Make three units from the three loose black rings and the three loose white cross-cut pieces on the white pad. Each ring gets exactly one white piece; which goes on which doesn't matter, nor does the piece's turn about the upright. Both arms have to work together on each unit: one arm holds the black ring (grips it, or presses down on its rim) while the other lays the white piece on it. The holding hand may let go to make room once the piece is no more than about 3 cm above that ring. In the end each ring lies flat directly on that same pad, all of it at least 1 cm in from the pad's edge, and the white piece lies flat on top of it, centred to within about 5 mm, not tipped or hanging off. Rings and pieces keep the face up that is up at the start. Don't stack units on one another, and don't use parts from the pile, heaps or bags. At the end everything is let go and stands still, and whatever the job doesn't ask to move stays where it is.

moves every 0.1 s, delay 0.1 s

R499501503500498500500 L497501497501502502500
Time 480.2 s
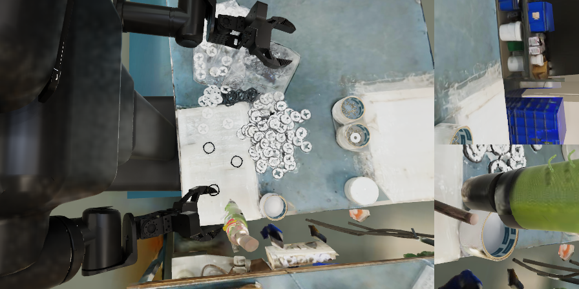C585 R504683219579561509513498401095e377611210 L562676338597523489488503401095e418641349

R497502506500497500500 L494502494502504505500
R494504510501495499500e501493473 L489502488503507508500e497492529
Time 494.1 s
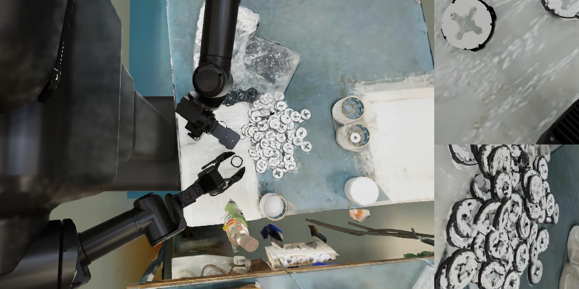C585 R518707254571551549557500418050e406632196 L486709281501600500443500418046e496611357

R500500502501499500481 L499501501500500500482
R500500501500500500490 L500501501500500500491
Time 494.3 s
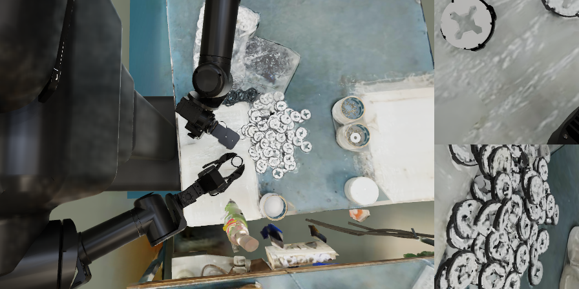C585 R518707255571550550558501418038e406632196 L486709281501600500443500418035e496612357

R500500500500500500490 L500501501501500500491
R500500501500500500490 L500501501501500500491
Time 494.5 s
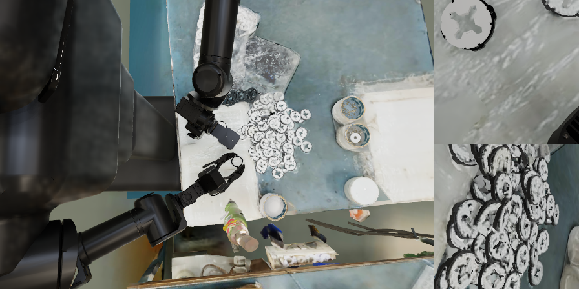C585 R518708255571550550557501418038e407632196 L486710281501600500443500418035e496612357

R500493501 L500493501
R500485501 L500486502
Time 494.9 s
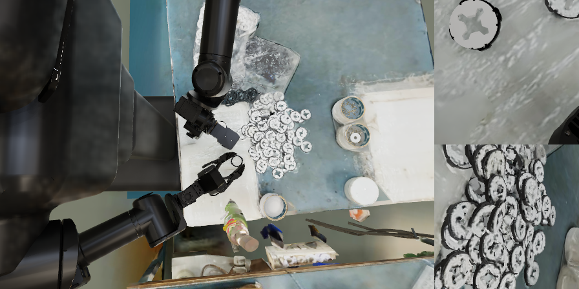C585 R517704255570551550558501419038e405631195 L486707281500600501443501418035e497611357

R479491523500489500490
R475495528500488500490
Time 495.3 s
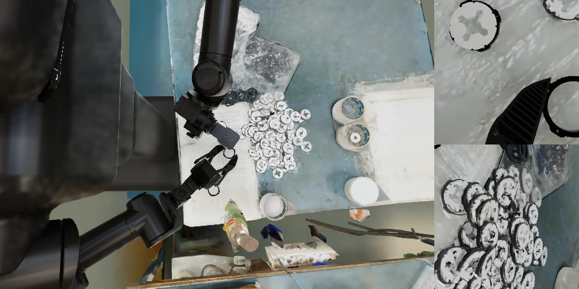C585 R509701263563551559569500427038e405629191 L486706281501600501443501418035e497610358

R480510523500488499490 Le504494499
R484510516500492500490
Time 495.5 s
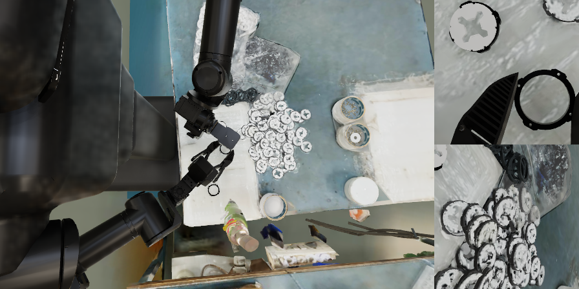C585 R505703268557550565575500434038e405629191 L486706281501600501443501418035e498609357

R494512506 L506489498500502500490
R499516502 L513478495500503500490
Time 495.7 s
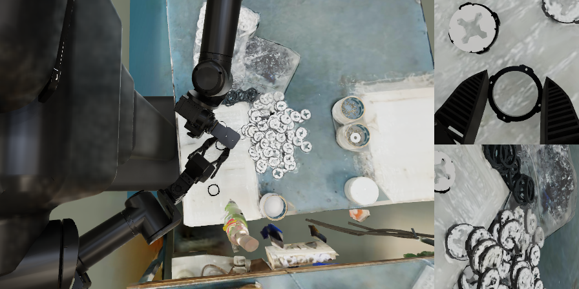C585 R503704269556550566576500435038e406629191 L486705282500600501443501418035e498609357

R499513501 L526477489499503499490
R500505501 L529483487499503499490
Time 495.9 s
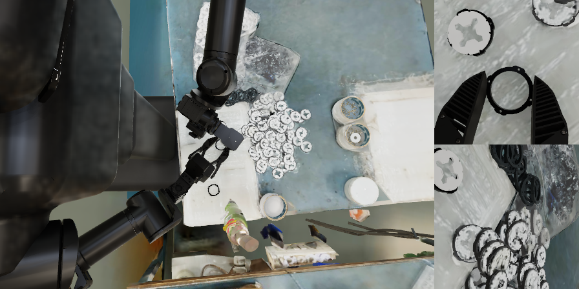C585 R503707270556550566576500435038e407630192 L489701280500600501441501419035e500606356

L528488489500503499490
L518493493
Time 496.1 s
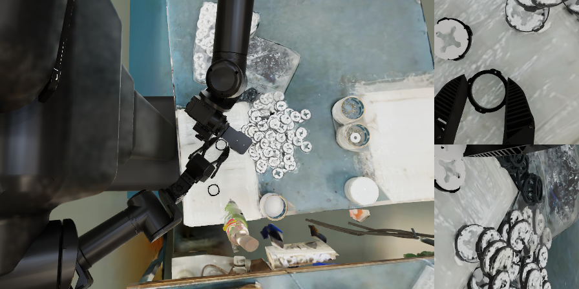C585 R504708269556550566576500435038e407630192 L495698278500600500439500421035e502603354

L515496493
R499501501 L513497492500501500490
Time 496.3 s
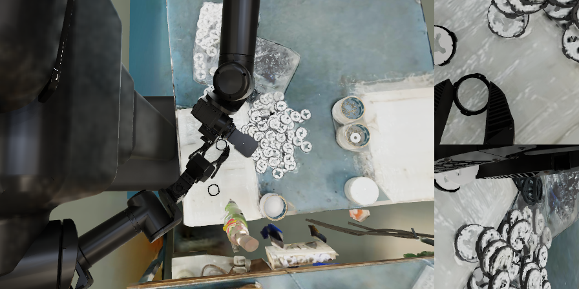C585 R504708270556550566576500435038e407630192 L498697276501600501438501421035e504601352

L514497492
L511498494
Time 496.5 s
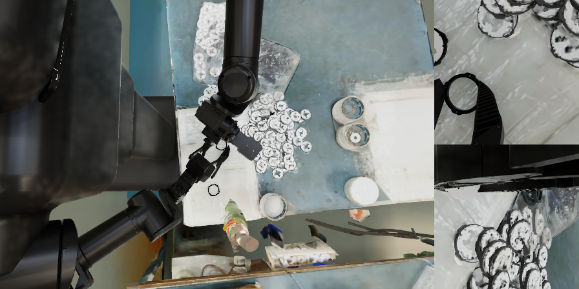C585 R504708270556550566576500435038e407630192 L500696275501600500438501422035e505601350

L509498495500501500490
L508498495
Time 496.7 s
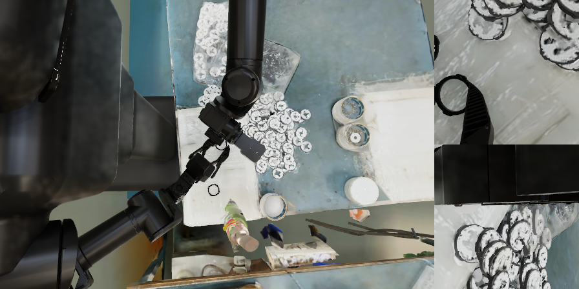C585 R504708270556550566576500436038e407630192 L502696274501600501437501422035e505600349

L508498495e499503496
L507498496500501500490e499504497
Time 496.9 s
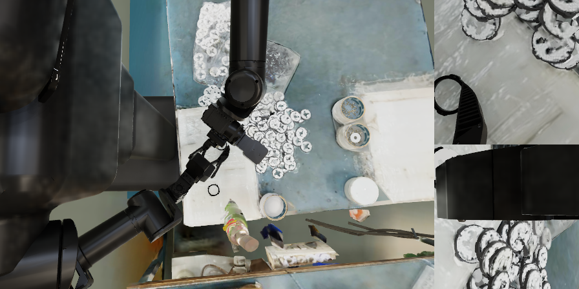C585 R504708270556550566577500436038e407630192 L504695273501600501437501422035e506600348

L506499496
L504500497
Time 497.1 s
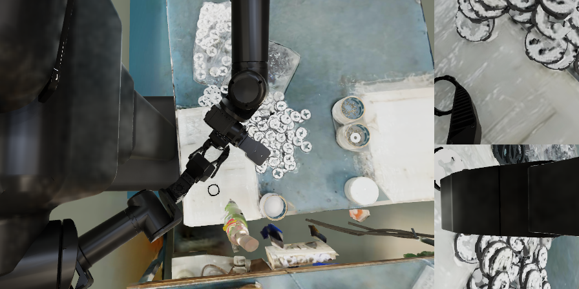C585 R504708270556550566577500436038e407630192 L505695272501600501436501423035e505600347

L502500498
hold
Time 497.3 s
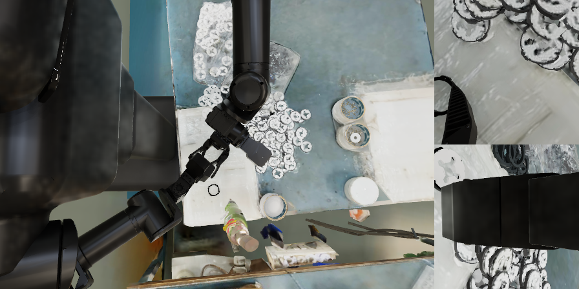C585 R504708270556550566577500436038e407630192 L506695272501600501436501423035e506600347

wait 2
R499500500500500500507 L501510502500500500507
L501519504
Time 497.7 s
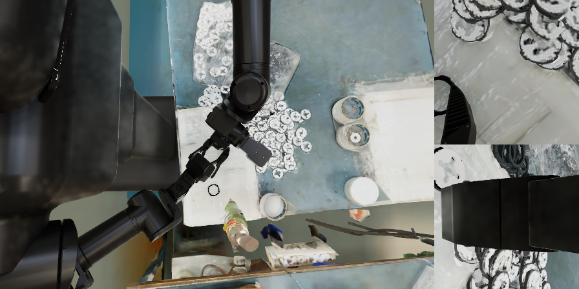C585 R504708270556550566577500436038e407630192 L506696271501600500436501423035e505601346

L497527503
L494528498
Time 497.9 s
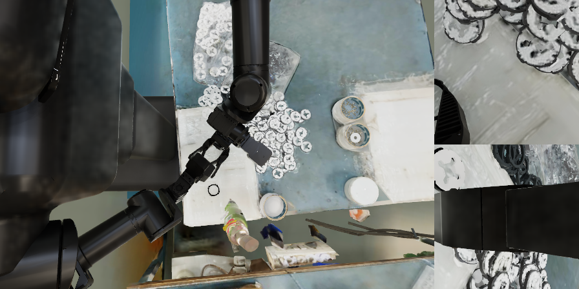C585 R503708270556550566577500436038e407630192 L506699272501600500436501423035e505602346

L491522494
L490516492e491518493
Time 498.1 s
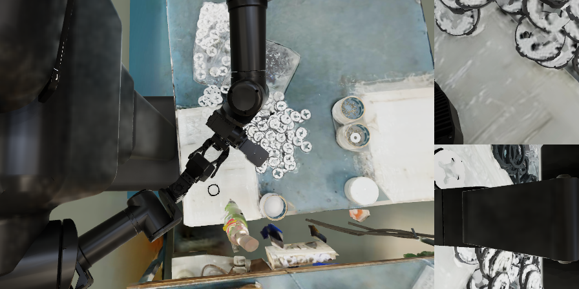C585 R503708270556550566577500436038e407630192 L505704271501600500436501423035e504605344

L491510492e491516495
L491506492
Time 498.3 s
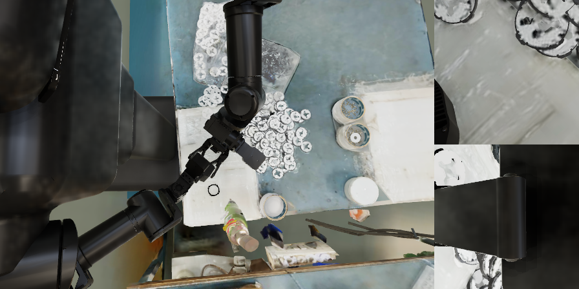C585 R503708270556550567577500436038e407630192 L504707270501600501436501423035e502607342

L495503495
L498503498
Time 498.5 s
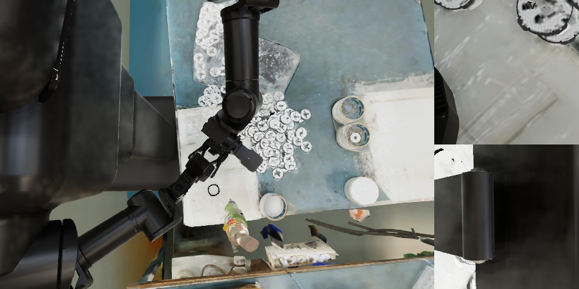C585 R503708270556550567577500436038e407630192 L502708268501600500436501423035e501609341

L500503501
L500502501
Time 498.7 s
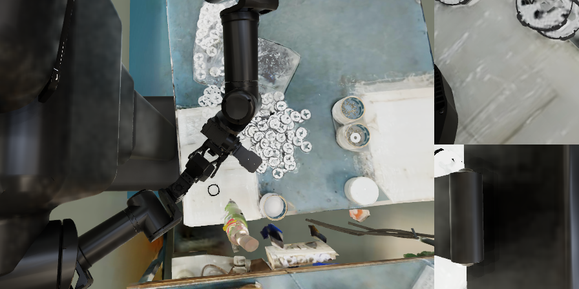C585 R503708270556550567577500436038e407630192 L502708268501600500436501423035e501609341

R500500500500500500515 L499502501500500500517e496506502
R500500500500500500515 L499502501500500500517e496506502
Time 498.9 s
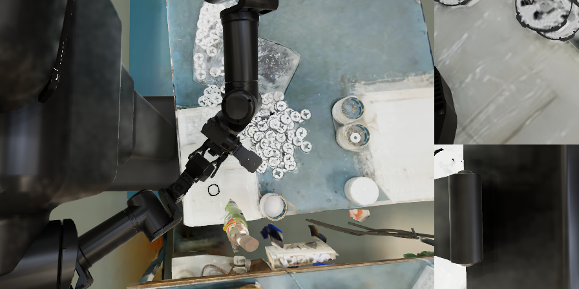C585 R503708270556550566577500436039e407630192 L502708268501600500436501423037e501610341

R501500500500500500512 L499501501500500500514
R501499500500500500505 L500501501500500500506
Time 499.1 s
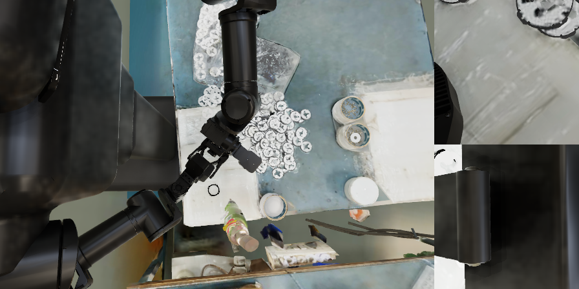C585 R503708270555550566577500436051e407630192 L502708267501600500436501423050e500611341

hold
R502499500
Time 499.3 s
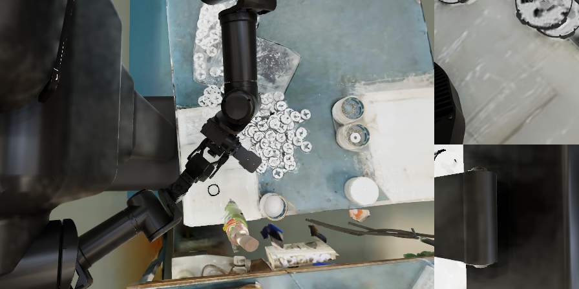C585 R503708270555550566577501436052e407630192 L502708267501600500436501423051e500611341

R502499500
R501499500
R499492498 L500493501
R497485495 L501484501
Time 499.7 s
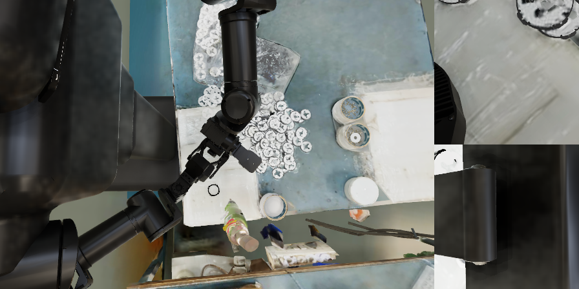C585 R503708270555551566577501436052e407630192 L502708268501600500436501423051e500611342

R493479488 L506473505
R490478483 L510467509
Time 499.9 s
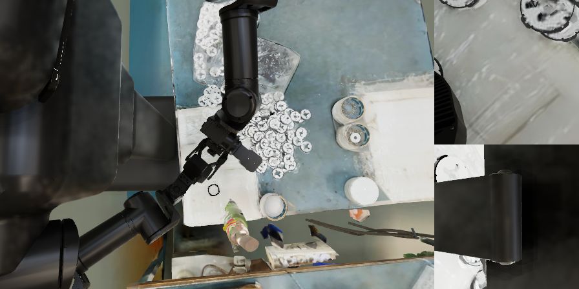C585 R501705268555551566577501436052e405628190 L502704268500600500436500423051e501609343

R491483486 L510474508
R494487480500502499500 L500484511500506499496e502493512
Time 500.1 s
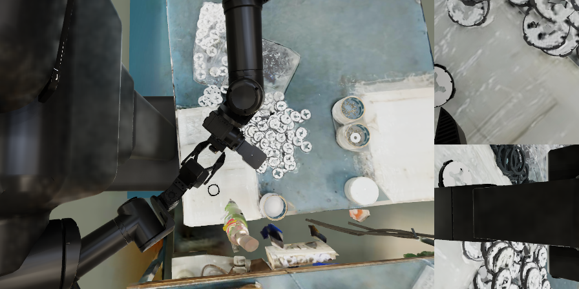C585 R498702265555551566577501436052e403625186 L504698270500600500436500423051e502607346

R494488471500504499500 L491490518500512500500
R496492475500503499500 L492493514500509500500
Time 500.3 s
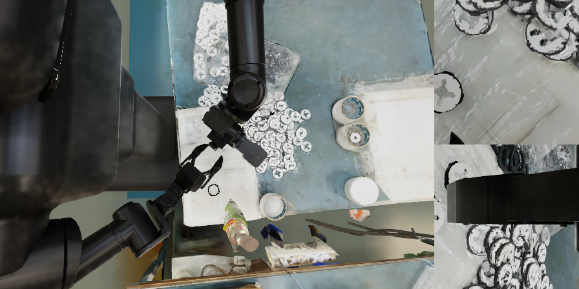C585 R496700260556551565576501435052e401622184 L503696273500600500432500427050e503605348

R497494475501503499500 L493497516500509499500
R497495469501504498500 L488500521500512499500
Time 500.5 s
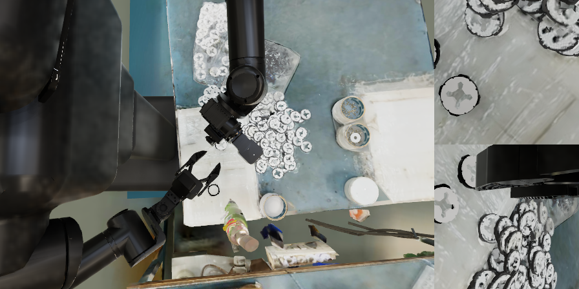C585 R495699256557551564574501433052e399619182 L501695276501600500427500431048e503604351

R496498465499505499500 L487501524500513500500
R496499465499505500500 L487502522500513500500
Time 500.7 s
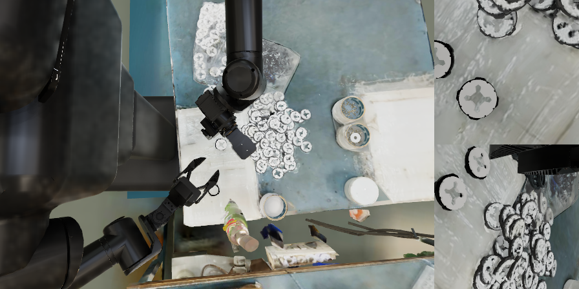C585 R494699249559550563573501431052e397616180 L499695280501600500422501438048e502604354

R497498465500505499500 L487503523501513500500
R497500466500504499500 L487503521501512500500
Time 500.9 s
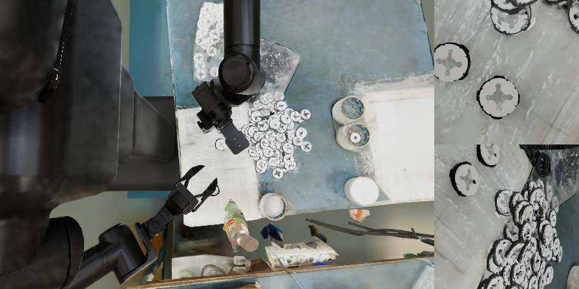C585 R493699243561551561570500429052e396613178 L496695285501600500416501445048e502603357

R498500479 L492501513500507500500
R500500483500502500500 L494502510500506500500
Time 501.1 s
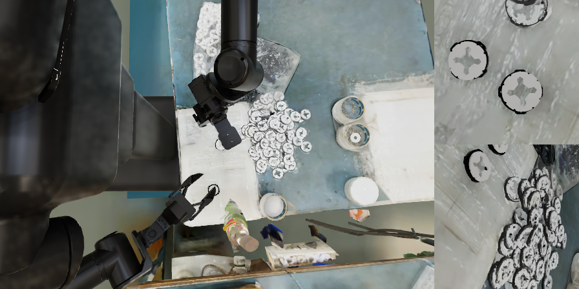C585 R492699237563551559569500427052e395611177 L494696288501600500413501452048e501602359

R500499484501503499500 L494503510500506500500
R500500483 L494503511500506500500
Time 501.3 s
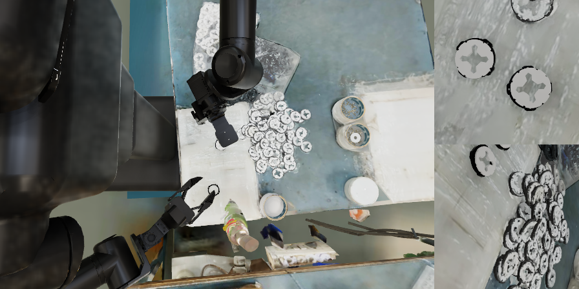C585 R491700234563551558568501426052e395610177 L493697290501600500411501455048e501602360

R500500486 L495502509500505500500
R502499488500502499500 L495502507500504501500
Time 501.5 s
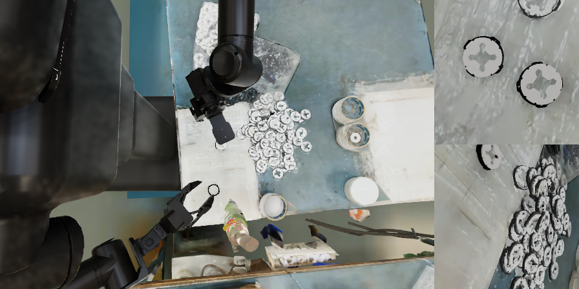C585 R491700231564550558567501425052e394610176 L492697292501600500409501459048e500602362

R502498490 L495502506500503501500
R502498492 L496502506500503500500
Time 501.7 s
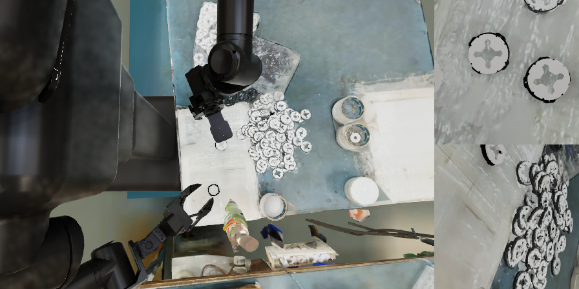C585 R490700228565551557566501425052e394609176 L491698294501600500408501461048e500602363

R502498492 L496502505500503500500
R502498492500501500500 L495502505500503500500
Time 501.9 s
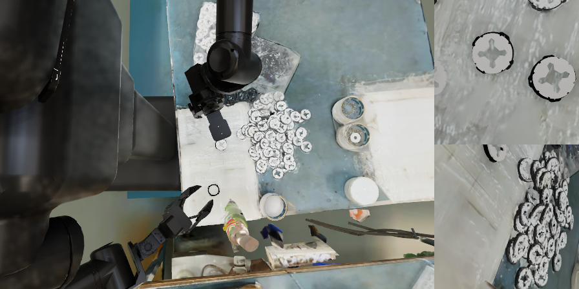C585 R490700227565550557566501424052e394609176 L491698294501600499407501463048e500602363

R502498493 L496501504
R503497496 L497501503
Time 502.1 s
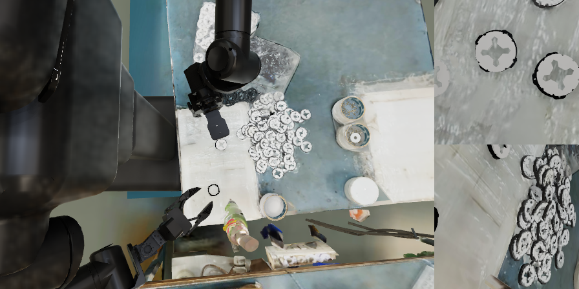C585 R490701226565551556565501424052e394609176 L491698295501600499407501464048e499602364

R503497499
R503497499e498502504
